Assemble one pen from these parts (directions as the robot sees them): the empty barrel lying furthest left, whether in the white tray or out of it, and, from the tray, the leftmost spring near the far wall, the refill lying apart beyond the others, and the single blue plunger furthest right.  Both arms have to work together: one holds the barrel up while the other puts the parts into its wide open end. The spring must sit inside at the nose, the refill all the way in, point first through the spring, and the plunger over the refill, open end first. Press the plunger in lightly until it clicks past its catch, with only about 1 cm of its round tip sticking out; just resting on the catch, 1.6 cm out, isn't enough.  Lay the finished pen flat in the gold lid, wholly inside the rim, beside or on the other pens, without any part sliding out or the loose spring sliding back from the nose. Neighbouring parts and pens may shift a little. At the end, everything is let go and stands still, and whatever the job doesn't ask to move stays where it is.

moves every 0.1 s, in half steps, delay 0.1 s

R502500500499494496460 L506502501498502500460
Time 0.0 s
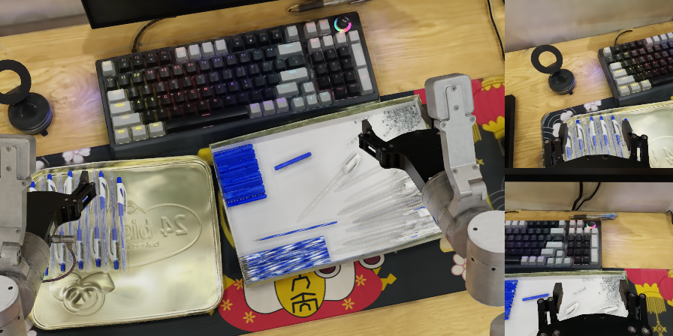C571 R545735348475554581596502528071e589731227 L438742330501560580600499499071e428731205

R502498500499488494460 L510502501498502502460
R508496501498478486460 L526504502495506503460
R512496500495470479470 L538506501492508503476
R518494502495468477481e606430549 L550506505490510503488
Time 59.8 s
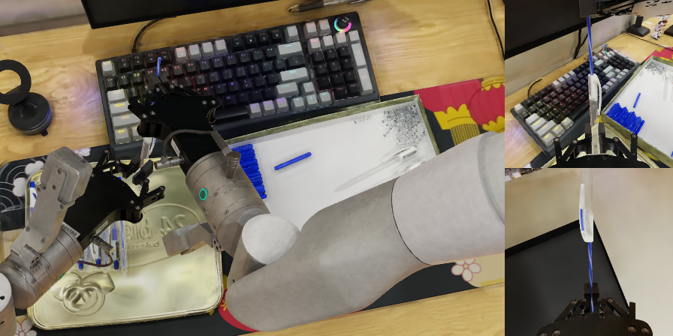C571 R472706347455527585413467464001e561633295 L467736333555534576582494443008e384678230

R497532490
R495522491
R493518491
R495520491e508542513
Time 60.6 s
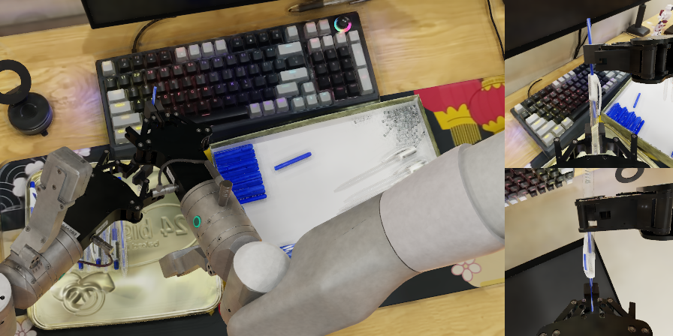C571 R471715343455528585413466465001e562647300 L467736333555534576582494443008e384678230

R497512495e511536508
R499510496e517540508
R502510498
hold
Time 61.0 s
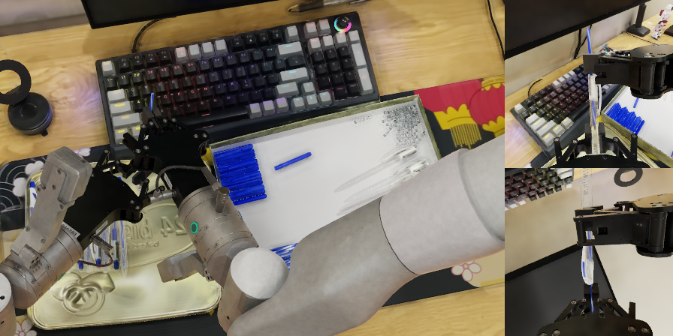C571 R470717342455528585413467464001e563650300 L467736333555534576582494443008e384678230

hold
R502496502
hold
hold
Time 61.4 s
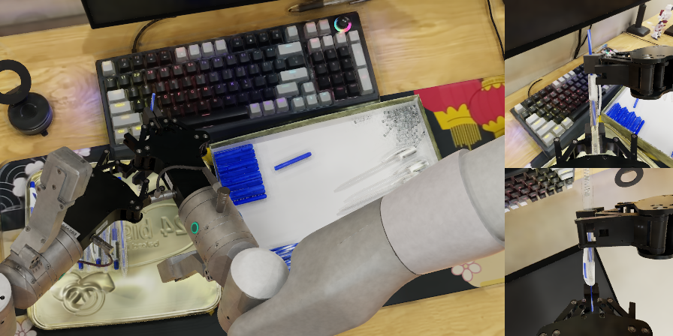C571 R470717342455528585413466465001e563651301 L467736333555534576582494443008e384678230

hold
hold
R500500500500500500511
R500500500500500500511
R500500500500500500508
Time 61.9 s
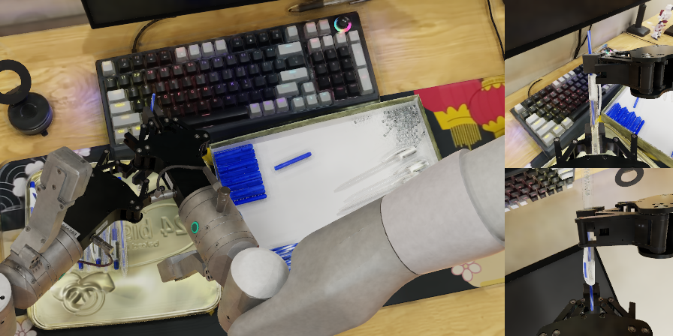C571 R470717342455528585413466465006e563651301 L467736333555534576582494443008e384678230

hold
hold
hold
hold
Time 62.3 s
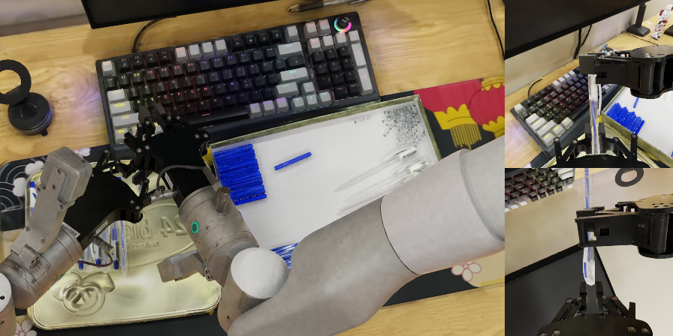C571 R470717342455528585413466465011e563651300 L467736333555534576582494443008e384678230

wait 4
R504494499
R507488495
R517490496494506503500
R525494497488510502500e526504500
R534510503479516503500
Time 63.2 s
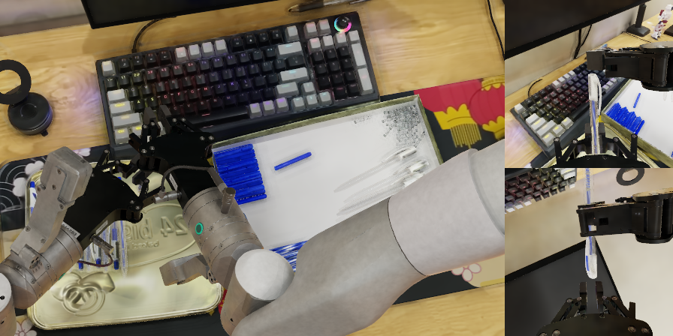C571 R473716341457531585412465468011e565651300 L467736333555534576582494443008e384678230

R540528505473522506500
R539534507471524506500
R539536507469524506500
R541536510471524506500
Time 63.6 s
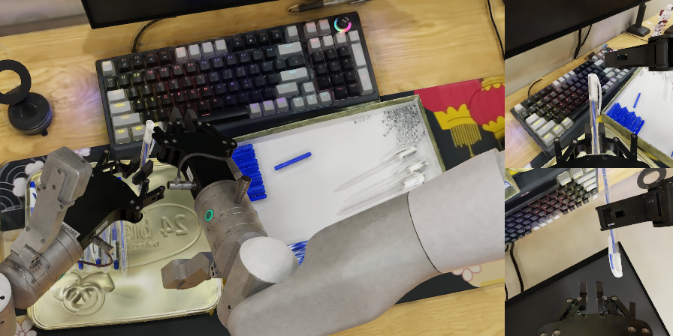C571 R481722342470548583410457493011e572654300 L467736333555534576582494443008e384678230

R541536508471524506500
R541536508469526504500e516510498
R539536509469526504500e514506498
R537530511473524506500
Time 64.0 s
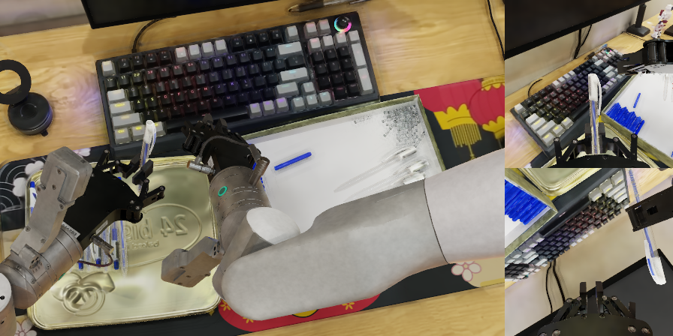C571 R490729343483565574413456519011e576658300 L467736333555534576582494443008e384678230

R539532509473524506500
R541536508471524506500
R541536508469524506500e517506496
R541538508469526506500e515500496
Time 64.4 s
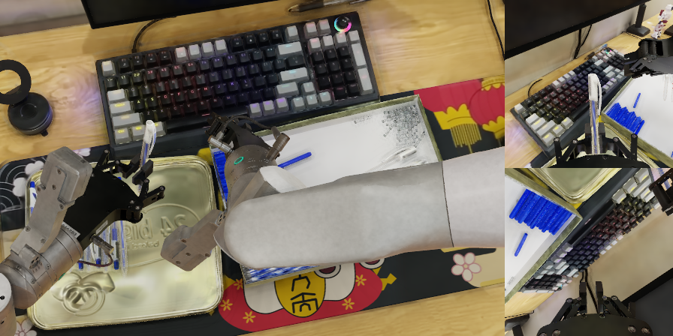C571 R497736344490578562419458540011e580661299 L467736333555534576582494443008e384678230

R538530515473524504500
R539530513473524504500
R541536508471526506500
R541536508471526506500
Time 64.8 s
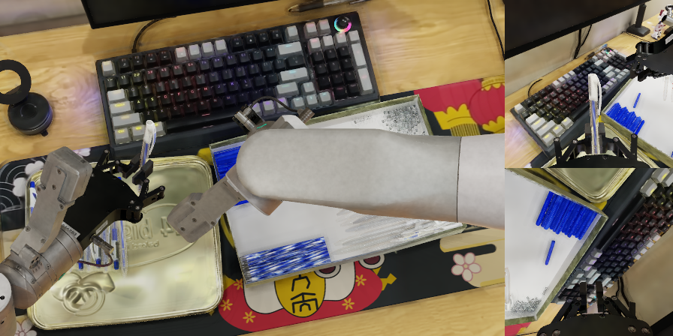C571 R505742346497589545429466562011e582662299 L467736333555534576582494443008e384678230

R541536508469526504500e506502499
R541536508469524504500e502496500
R541532514473524504500
R541532512473524504500
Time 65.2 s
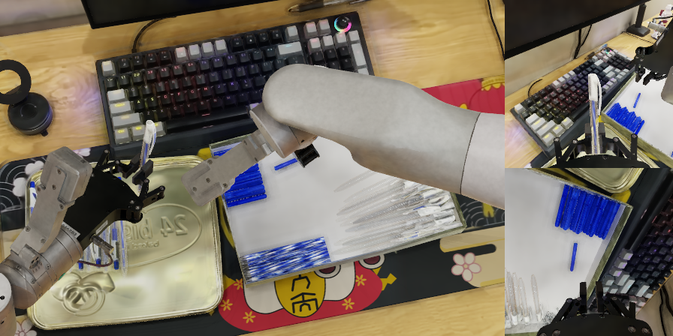C571 R514750347500598522445482581011e584665298 L467736333555534576582494443008e384678230

R539536507473524504500
R524524505483516504500
R514524502490510503500e490492503
R510528499490506501500e487488504
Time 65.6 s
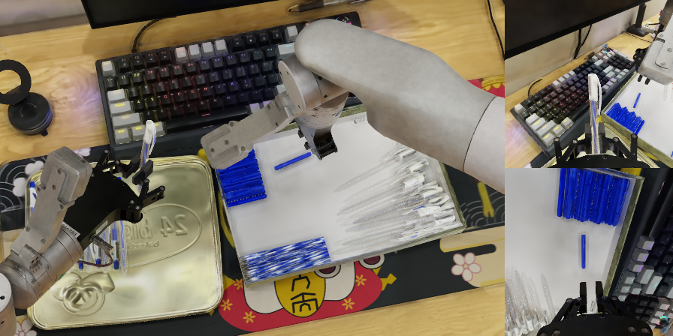C571 R519756347498600507456493589011e584667298 L467736333555534576582494443008e384678230

R515522508494506497500
R507518505494506501500
R504520499
R502520498
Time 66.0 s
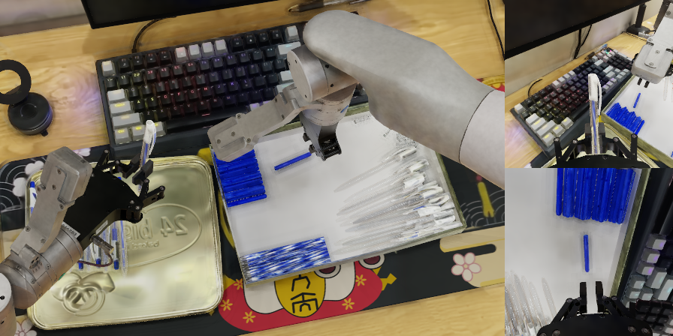C571 R521760348498600503459496591011e582667299 L467736333555534576582494443008e384678230

R498518498e490492503
R500518500e489488505
R503512505
R501508504
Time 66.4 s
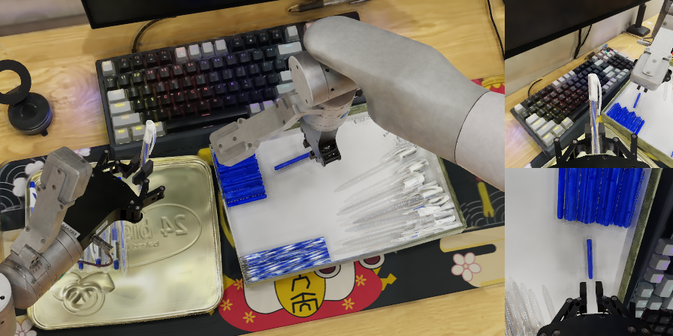C571 R521763348498600503459497591011e581667299 L467736333555534576582494443008e384678230

R500504500
R500504498
R500504498
hold
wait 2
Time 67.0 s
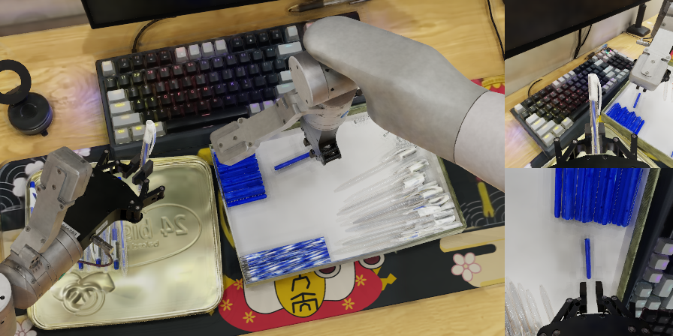C571 R521763348498600503459496591011e580667299 L467736333555534576582494443008e384678230

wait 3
R500504500
R500508498
R502510498
R502510500
R502512500
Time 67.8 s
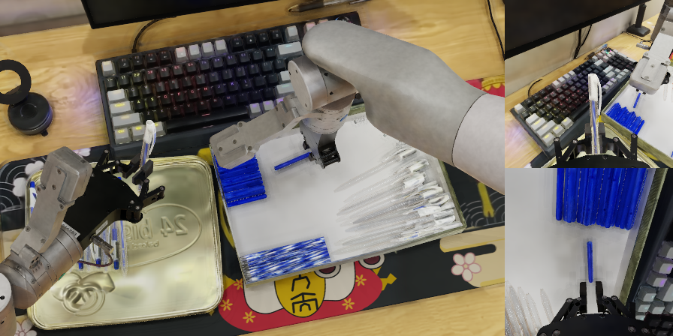C571 R521765348498600503459497591011e580667299 L467736333555534576582494443008e384678230

R500512500e490494503
R502512500e488492502
R501504506
R501506504
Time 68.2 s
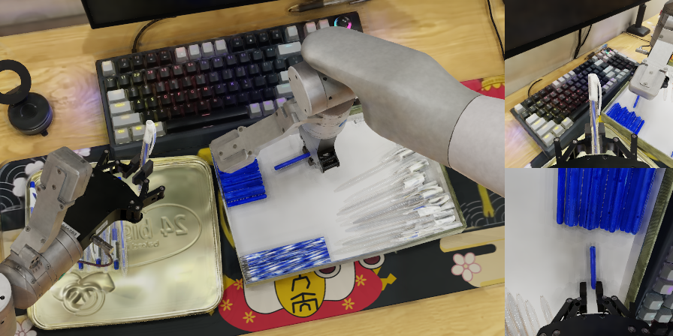C571 R521768347498600503459497591011e579667300 L467736333555534576582494443008e384678230

R499506504
R502508502
R502508502
R500500500
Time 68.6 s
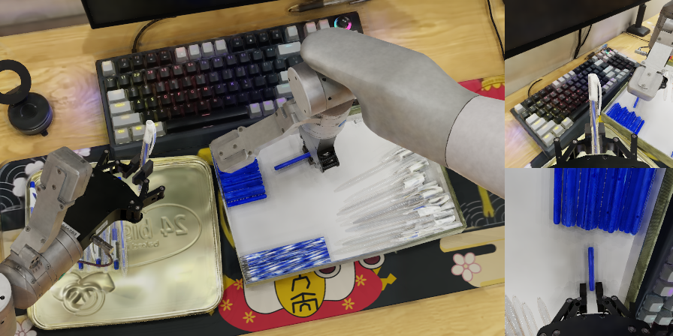C571 R521769348498600503459497591011e579668300 L467736333555534576582494443008e384678230

hold
R500498500
R502496500
R502498500
hold
R502500502
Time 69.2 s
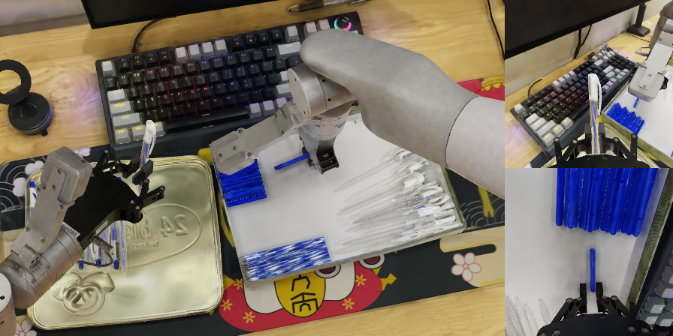C571 R521769347498600503459497591011e579668300 L467736333555534576582494443008e384678230

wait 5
R502496502
R502494502
R503496505
R505498507
R505502505
R502504500
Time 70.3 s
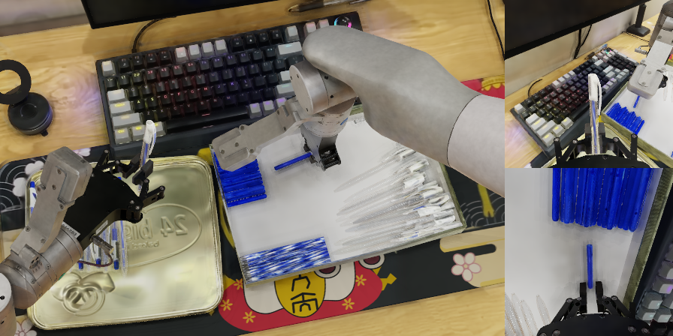C571 R522768349498600503459496591011e579668300 L467736333555534576582494443008e384678230

R500504498
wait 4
R498500498
R496500497
R496502497
R496504497
R498502498
R498502498
R498502498
R498502498
R499502496
R499502496
R498502498
R499502496
R499502496498500500495
R499502496498500500495
R499502496500500500495
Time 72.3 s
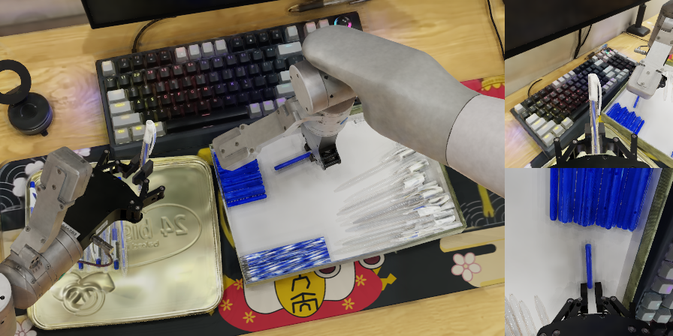C571 R522769349498600503459496591007e579668300 L467736333555534576582494443008e384678230

R499502496500500500495
R499502496498500500495
R501502496
R499490496498500500505
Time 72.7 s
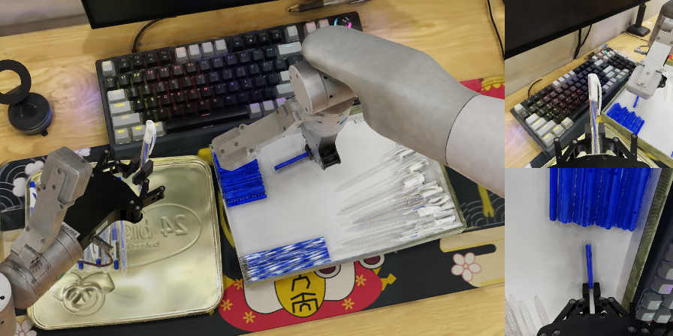C571 R522769349499600503459496591004e579667300 L467736333555534576582494443008e384678230

R499478496
R498460500
R499444506
R499460506
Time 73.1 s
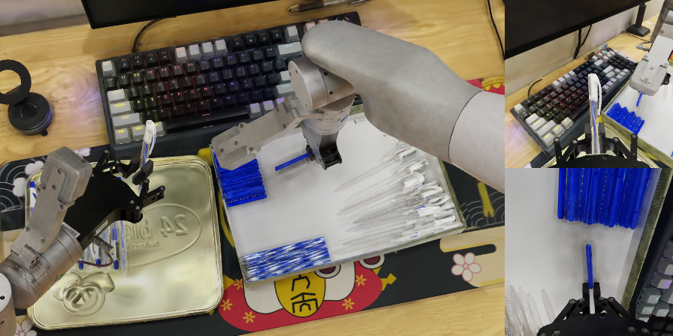C571 R522763348499600502459498591004e579665300 L467736333555534576582494443008e384678230

R497482506
R498494502
R498494500
R498494500
R498494502
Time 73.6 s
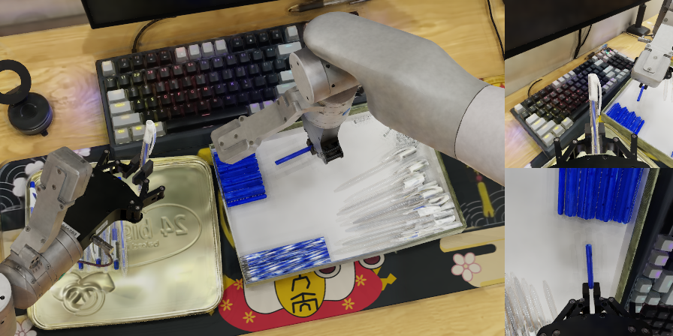C571 R522761348499600502459497591004e580664299 L467736333555534576582494443008e384678230

R500496502
hold
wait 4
R494492499506496499500
R490484499510492497500
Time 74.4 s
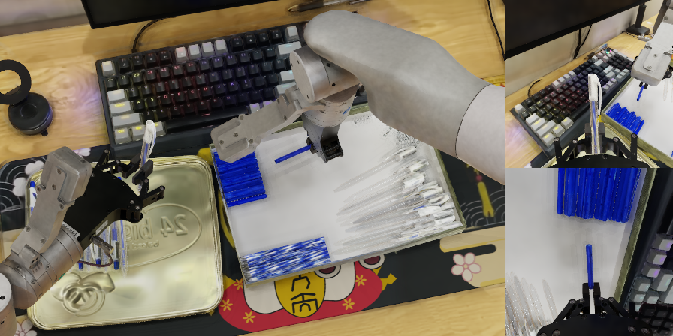C571 R521760348499600504458496591004e580662299 L467736333555534576582494443008e384678230

R482472498521484495500
R480462497529480492500
R475456493529476492500
R475456493530476490500
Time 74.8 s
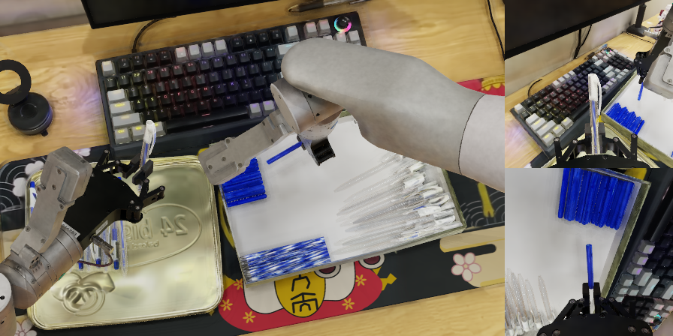C571 R518754348502598519448484584004e581658299 L467736333555534576582494443008e384678230

R475454494532476490500
R471454494531476492500
R469454494529476492500
R466454495529474492500
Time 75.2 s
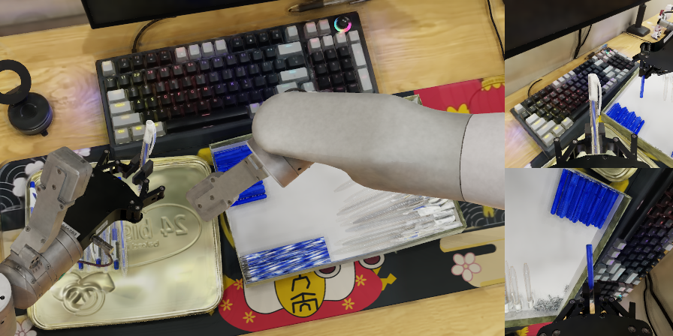C571 R512745347503591541434471569004e580651298 L467736333555534576582494443008e384678230

R464450499531474492500
R464450501531476492500
R460450501531474492500
R458450500529474494500
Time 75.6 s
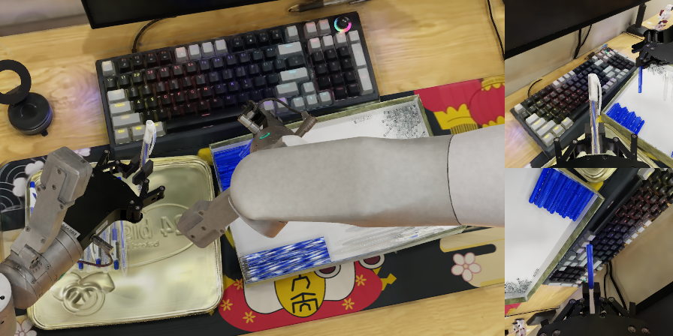C571 R504733347497578563421460546004e576643297 L467736333555534576582494443008e384678230

R457450502529474494500
R459448502531474494500
R458450500531474494500
R457450502529474494500
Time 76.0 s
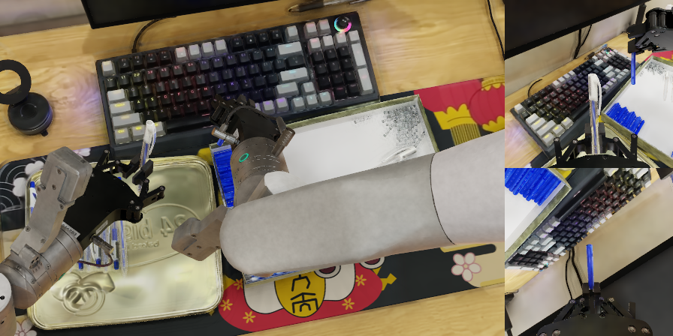C571 R495722348487562577413456521004e571637296 L467736333555534576582494443008e384678230

R455450502529474494500
R455450502529474494500
R453452502529472494500
R453452502529472494500e489488494
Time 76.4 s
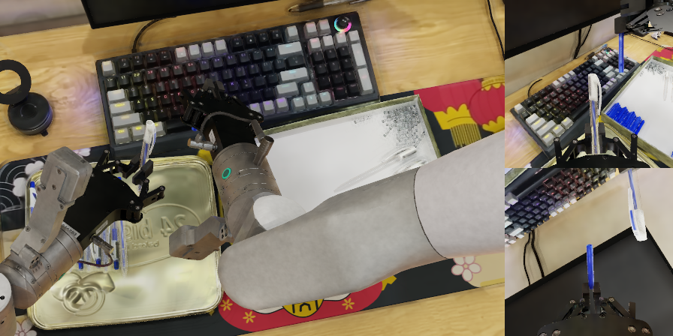C571 R486711349473546585410457495004e566632294 L467736333555534576582494443008e384678230

R453454502527474494500e492494497
R456460500525474495500
R466474497521480497500
R478492497512488498500
